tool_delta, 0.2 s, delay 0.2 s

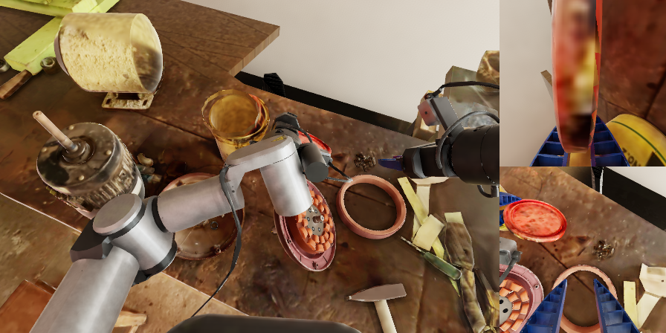R 297 513 316, -30 82 49, 94 16 30, 35. L 75 574 444, 8 61 78, -31 76 -57, 18. Camera 659, 0 86 51, 100 0 0

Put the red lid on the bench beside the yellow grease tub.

R458540496482480516500 L504519515500499501482
